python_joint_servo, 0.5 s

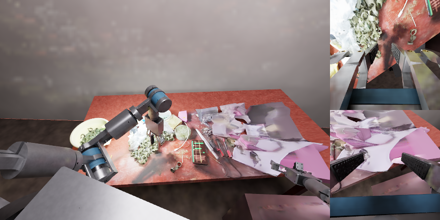R joints 111 -75 -87 -78 19 53 -9, 626 -402 104, 74 1 -68, 2 -100 1, 92. L joints -121 -97 124 -82 -11 111 -19, 494 239 133, 2 1 -100, -31 -95 -1, 37. Torso joints 110. Base. Head 21 43. Camera 47 20 855, 68 25 -68, 35 -94 0
right.servo_j([1.938, -1.310, -1.516, -1.360, 0.332, 0.926, -0.158])
right.gripper.move(0.092)
left.servo_j([-2.104, -1.697, 2.159, -1.435, -0.192, 1.933, -0.331])
left.gripper.move(0.037)
torso.move(0.110)
base.move(0.000, 0.000, 0.000)
head.move(0.360, 0.749)

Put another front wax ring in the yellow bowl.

left.servo_j([-2.189, -1.907, 2.303, -1.073, -0.193, 1.744, -0.596])
left.gripper.move(0.038)
